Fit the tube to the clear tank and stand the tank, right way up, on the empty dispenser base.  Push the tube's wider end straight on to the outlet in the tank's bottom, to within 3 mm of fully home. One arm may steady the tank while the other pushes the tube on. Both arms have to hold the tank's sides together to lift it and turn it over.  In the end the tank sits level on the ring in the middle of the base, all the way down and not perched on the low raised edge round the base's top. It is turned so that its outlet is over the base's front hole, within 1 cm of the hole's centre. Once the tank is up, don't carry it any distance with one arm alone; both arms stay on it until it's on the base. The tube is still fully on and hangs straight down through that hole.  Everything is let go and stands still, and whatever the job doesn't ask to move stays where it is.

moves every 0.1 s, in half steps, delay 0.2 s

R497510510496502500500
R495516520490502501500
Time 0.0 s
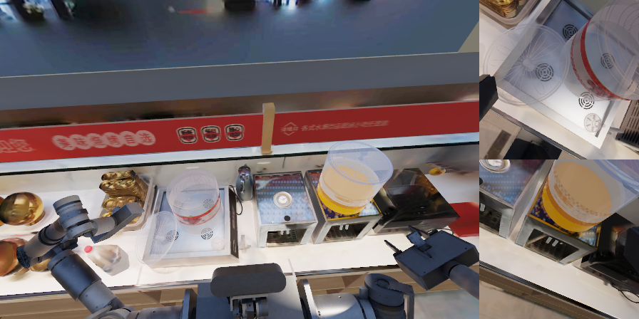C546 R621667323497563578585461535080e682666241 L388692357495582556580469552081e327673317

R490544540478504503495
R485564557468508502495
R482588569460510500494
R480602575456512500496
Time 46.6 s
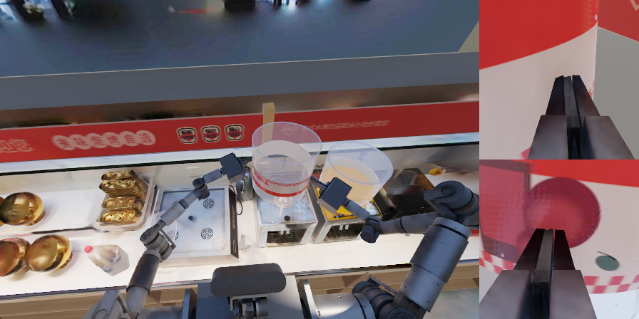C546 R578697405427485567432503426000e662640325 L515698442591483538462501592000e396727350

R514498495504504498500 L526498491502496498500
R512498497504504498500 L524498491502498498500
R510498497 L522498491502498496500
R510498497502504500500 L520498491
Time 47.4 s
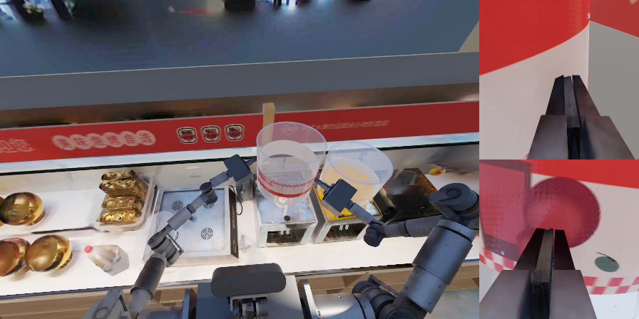C546 R583697404431483570428508431000e664641323 L521698442588480544455499589000e403733348

R504500498 L517500491500500498500
R504500496 L514500493500498498500
R504500498502502500500 L515500491
R502500498 L515498491
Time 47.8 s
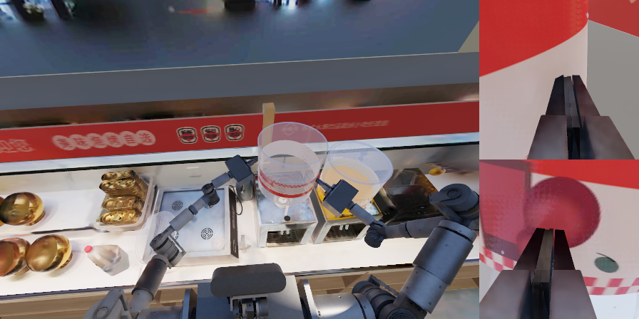C546 R584698404431483571428509432000e665641322 L522699442587479545453498588000e405734347

R502500498 L513498491502500498500
R502500498 L513498491
R502500498502502500500 L513498491
R502500498 L512498493
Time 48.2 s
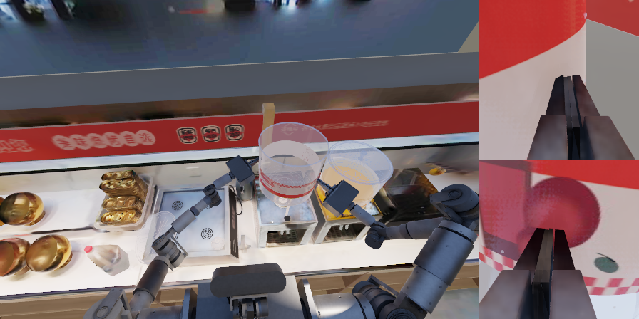C546 R585698403432483571427510433000e665642322 L523699441586478546452498588000e407736346

R502500498 L513498491
L511498491500500498500
R502500500 L512498493
R502502498 L513500491
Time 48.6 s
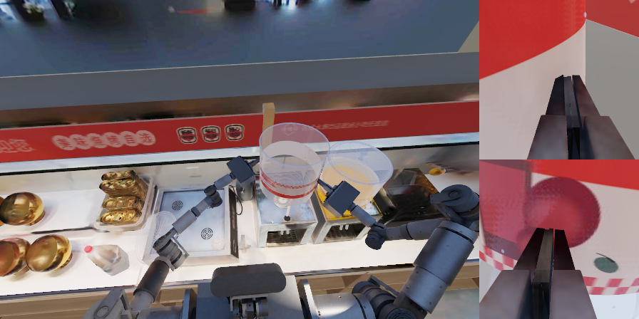C546 R586698403433483572426510433000e666642322 L524700441585478547452498587000e408736346

R502502498502502500500 L513500491
R502502498 L510500493502500498500
L510498493
L509498490e500496502
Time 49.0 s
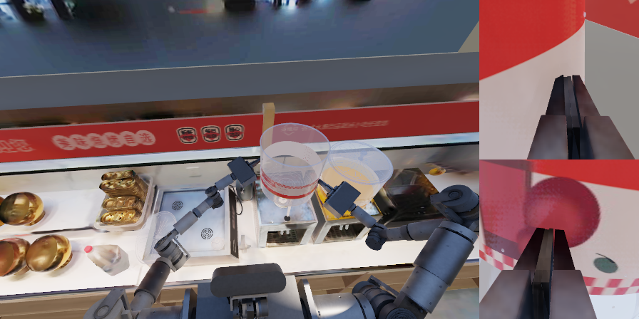C546 R587699403433482572426511434000e666643322 L525700441585477547451498587000e409737345

L508496492e496494504
L508496492
L506496492
L507496490
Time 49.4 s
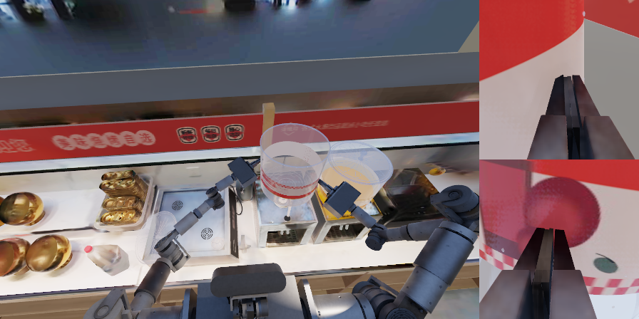C546 R587699403434482573425511434000e666643322 L525701441585476548450498587000e409738345

L508496492
L508496492
L508496492
L506496492
L506496492
L508496492
R498504500502502500500 L503498484502502500500
R496510498504506502500 L499502478504502502500
R496514496504506504500 L495504476
R496516496504504504500 L495504476504502502500
R498522498 L501512482
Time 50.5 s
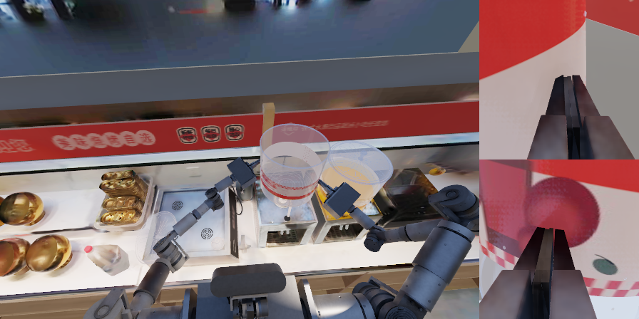C546 R587700403436479574423512437000e667646323 L524701439585477548450496587000e408739344

R498528498 L505522488
R498530500 L506526492
R498530500 L508528492
R500530500 L508526492
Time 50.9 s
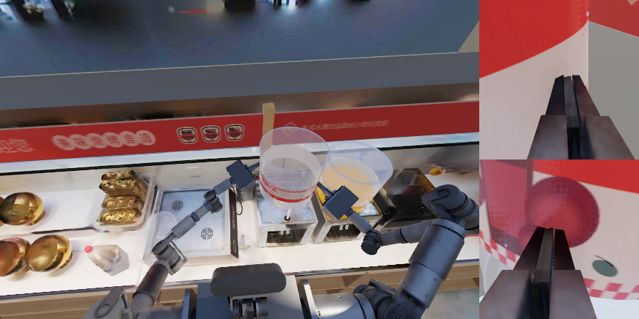C546 R587704402437478575422512438000e667651327 L523705437585477547450494587000e406741343

R498530500 L506526492
R498530500 L506526492
R498530498 L508526492
R498530500 L508526492
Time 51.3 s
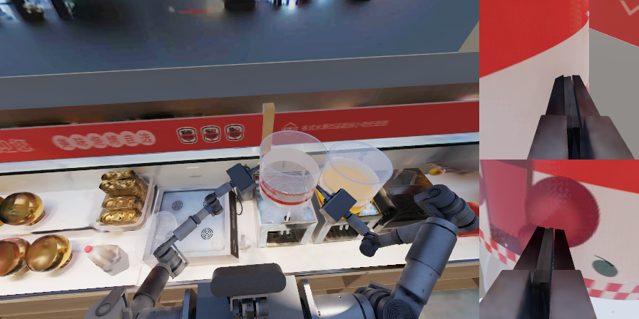C546 R587710402437478575422512438000e667656331 L523711437585477547451494587000e407744340

R498530500e489518523 L506526492
R498530500e487518523 L506526492
R494532498 L508526494
R496530498 L508526494
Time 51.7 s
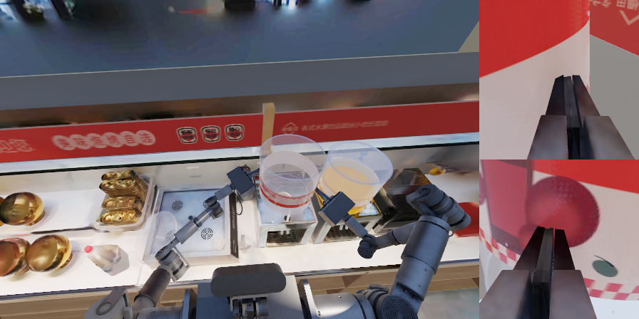C546 R588716402438477575422512439000e666661334 L524717437585477547451494587000e409747338

R498528500 L506524492
R498528500 L506524492
R496526500 L508522494
R496524500 L508520494
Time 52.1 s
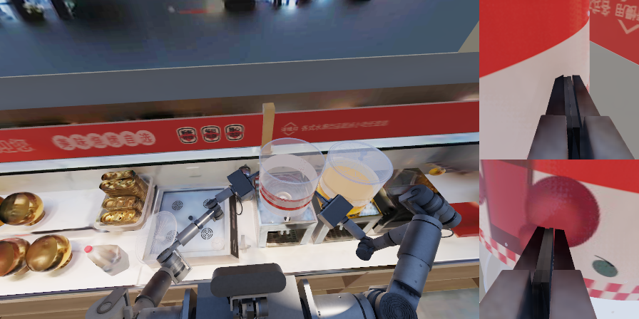C546 R588722402437478575422512438000e665666338 L524722437585477547451494587000e410749336

R498520500 L508516492
R498518498 L506514492e500498500
R498516498 L506514494e498498502
R498516500 L506512492
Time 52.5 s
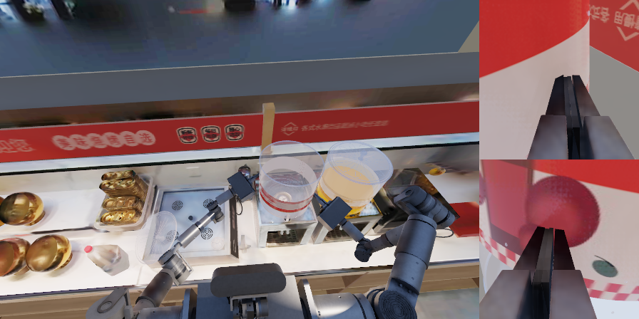C546 R588727402437478575422512438000e664670340 L524727437585477547451494587000e412751335

R496514500 L506510492
R496512500 L506510494
R496510500 L508508494
R498508500 L508506494
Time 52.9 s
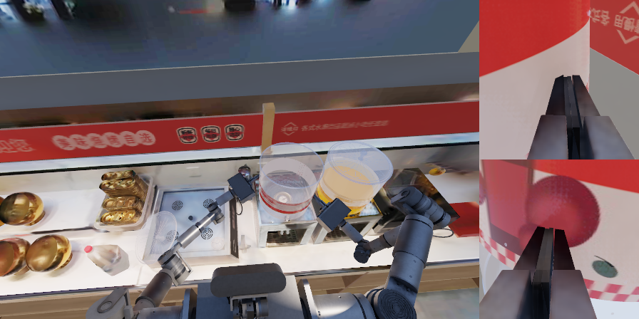C546 R588730402437478575422512438000e664673341 L524729437585477547451494587000e411751335

R498508500e489502509 L506504494
R498506500e489502511 L506504494
R494506498 L506504492
R496506500 L506502494
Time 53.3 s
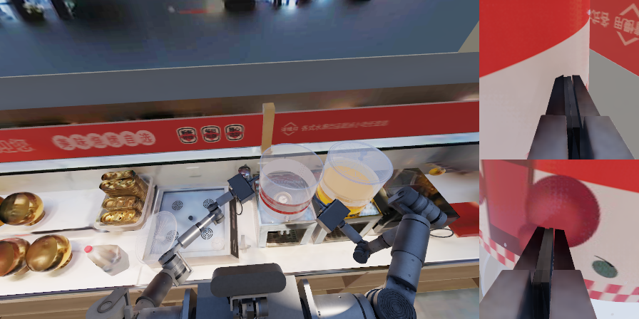C546 R588732402437478575422512438000e663674342 L524731437585477547451493587000e412751335

R498506500 L508502494
R498504500 L508502494
R498504500 L506500494e496494506
R496502500 L506500492e494494506
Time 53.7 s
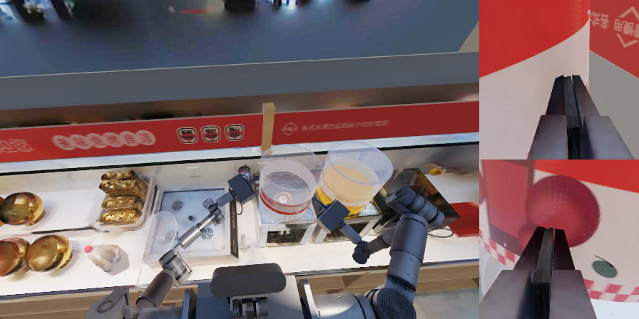C546 R588733402437478575422512438000e662676343 L524732437585477547451493587000e412751335

R496502500 L506502492
R498504500 L506502494
R498504500 L506502494
R496502500 L506502492
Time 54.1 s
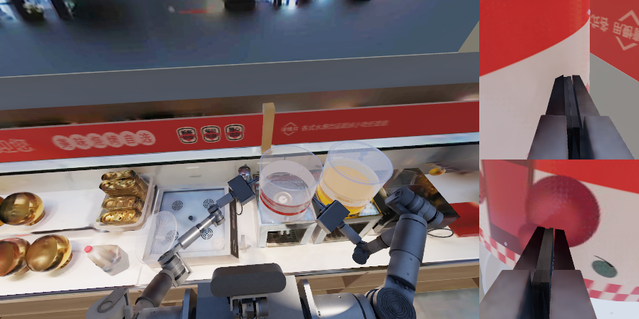C546 R588734402437478575422512438000e662676344 L524734436585477547451494587000e412751335

R496502500 L506500492
R498504500 L508500494
R498504500 L508500494
L506500494
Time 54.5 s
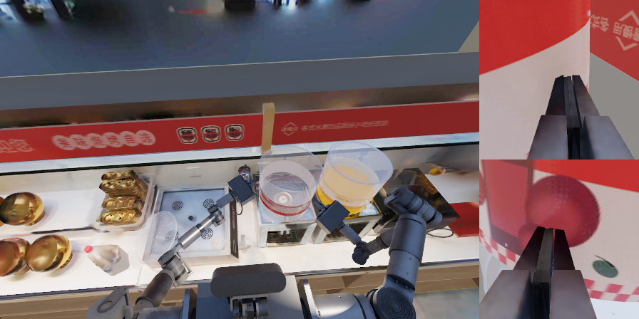C546 R588735402437478575422512438000e662677344 L524734436585477547451494587000e412751335

L506498494
L506496494
L506496494e496494506
L506496494
L506498492
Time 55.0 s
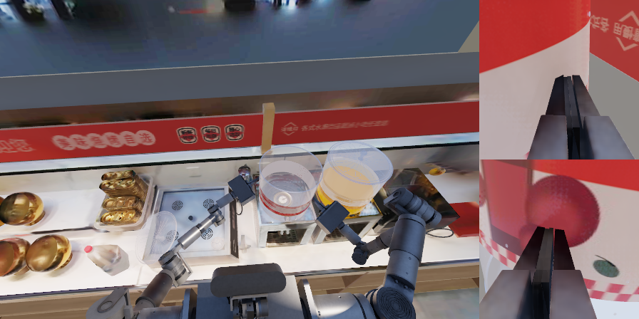C546 R588736402437478575422513438000e662678344 L524735436585477547451494587000e412751335

L508498492
L506498494
L506496494
L508496494
L506496494
L506496494
L506498492
R498500500 L506498494
R496502500498500500500 L506500496
R496502502 L506500496
R496502502 L506502496
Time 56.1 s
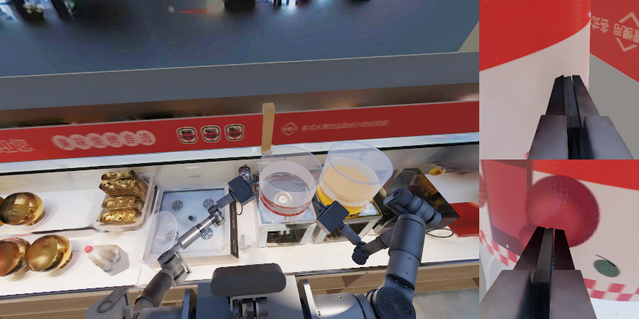C546 R588736402437478575422512439000e662678344 L524735436585477547451494587000e411750335

R498504502 L506502496498502500500
R498504500498500502500 L506502496
R496504500 L506502496
R496504502 L506500496
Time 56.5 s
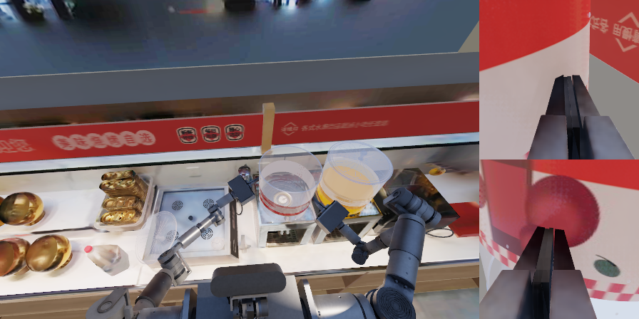C546 R588736403438478575422512439000e662678344 L524735437585477547451494587000e412750336

L506500496
L506500494
R498500498 L506498494
L506498494
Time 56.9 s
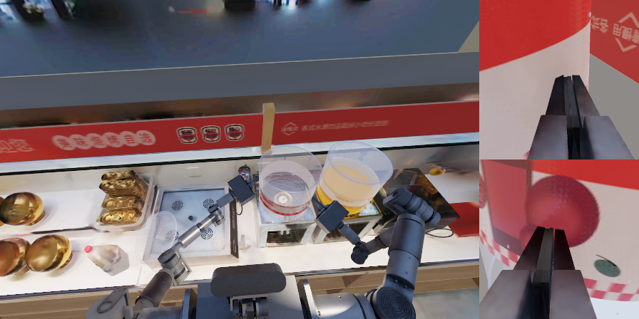C546 R588736403438478575422511439000e661678344 L524735437585477546451494587000e412750336

L506500494
L506500494
L506498494
L506498494
L506500494
L506500494
L506498494
L506498494
R502500500 L502498498
R506500498 L496498504
R508500496 L492500506
R512502497 L489500509
R519504489 L480502507
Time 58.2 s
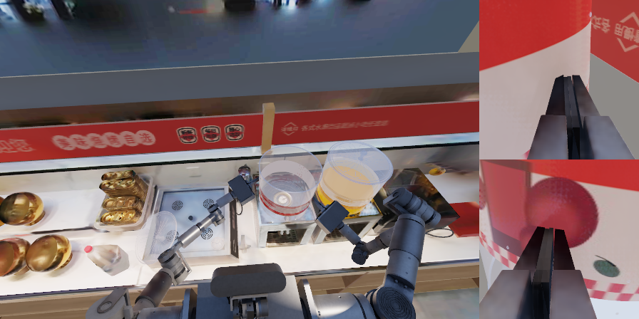C546 R588736402437478575422511438000e662678344 L524735437586476545452494588000e411749336

R525504483 L472502505
R536504470498500500514 L454504496498500500514
R544504460498500500510 L441504487498500500510
R555502449500500500512 L427504478500500500513
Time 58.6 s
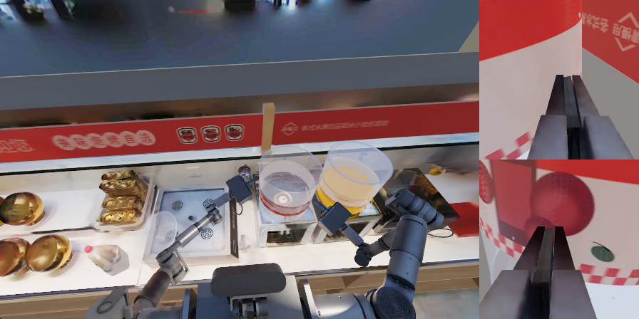C546 R591736399437478574423511437004e664678342 L520735437586476544453495588004e408750336

R559502437500500500508 L421506470500500500508
R557504441498502498513 L425506472500498500513
R553504449498502498510e521494475 L433506474500498502510
R536500464500502500513e511498487 L453504481500500500513
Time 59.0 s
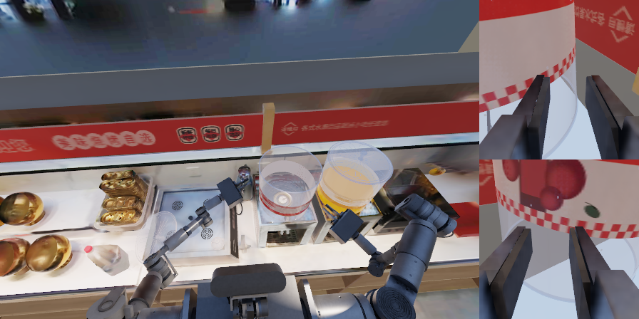C546 R602736388436478574423511437023e670677336 L506735432587476544454494588023e394753332

R519502477500500500510 L468504490500500500510
R511502491 L486504497
R504502498
hold
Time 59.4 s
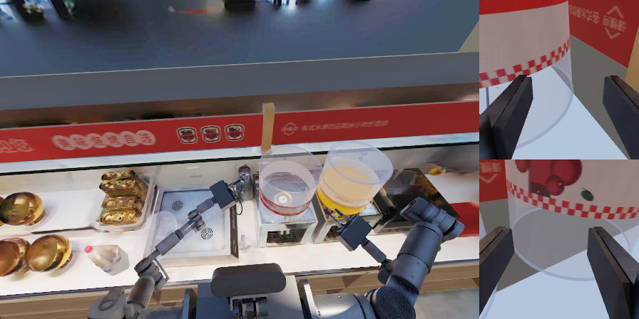C546 R608736382436478574423510437039e672676332 L498735428586476544453494588040e385755329

hold
hold
hold
hold
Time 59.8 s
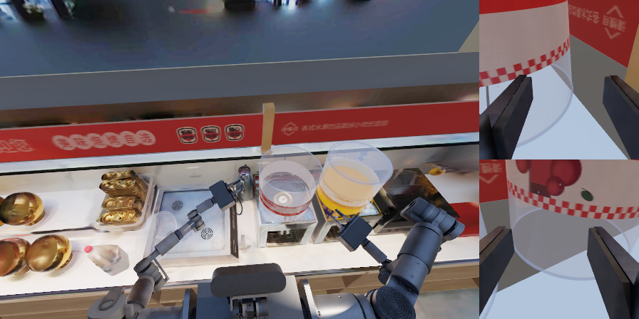C546 R608736381436478574423510437039e673676332 L498735428586476544453494588040e385755329

hold
hold
hold
hold
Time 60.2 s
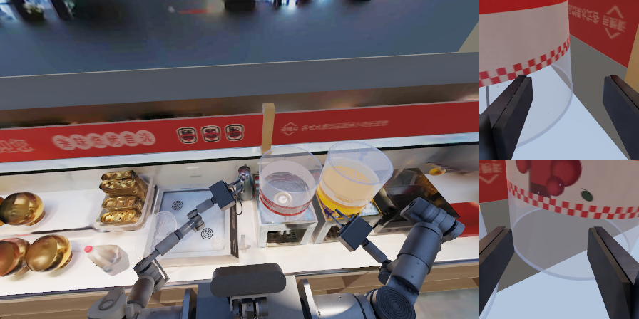C546 R608736381436478574423510437039e673676332 L498735428586476544453494588040e385755329

hold
hold
hold
hold
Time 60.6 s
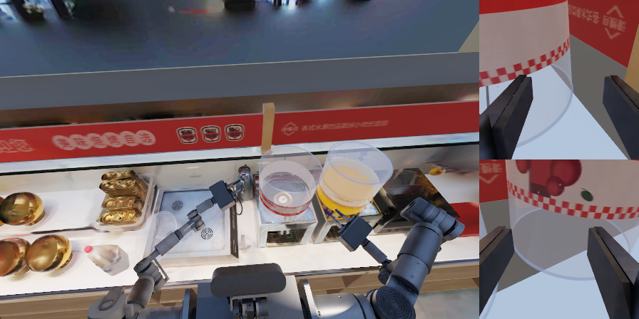C546 R608736381436478574423510437039e673676332 L498735428586476544453494588040e385755329

done
